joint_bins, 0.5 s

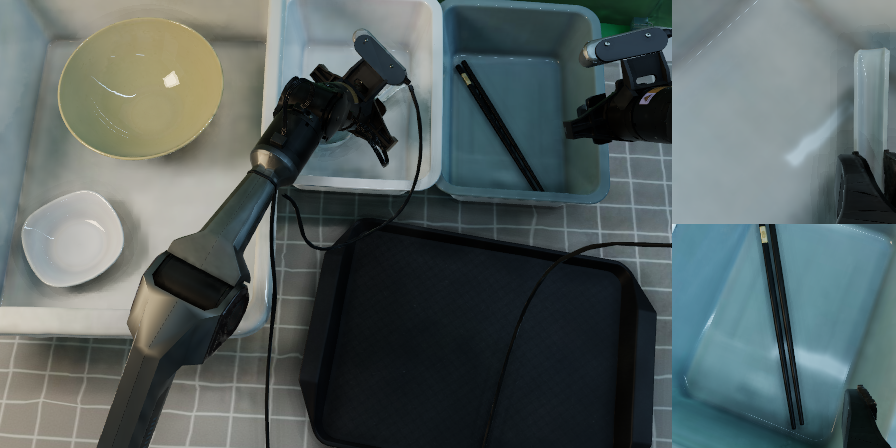R joints 0 115 -108 14 56 -25, 519 -237 182, 49 20 -85, 37 -93 0, 30. L joints -23 147 -136 -3 46 20, 586 32 44, 51 -31 -80, -67 -73 -14, 12. Camera 14 36 1015, 37 3 -93, 8 -100 0

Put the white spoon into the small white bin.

128 128 128 128 128 128 76 128 128 127 128 128 128 0
